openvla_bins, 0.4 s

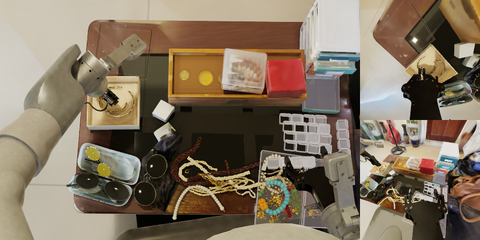R 257 78 1082, -22 -66 72, 97 -25 7, 69. L -177 -67 1274, 3 6 100, 72 70 -6, 6. Camera 1272, 0 -23 -97

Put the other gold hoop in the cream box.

128 128 128 128 128 128 255 128 131 141 128 128 128 69
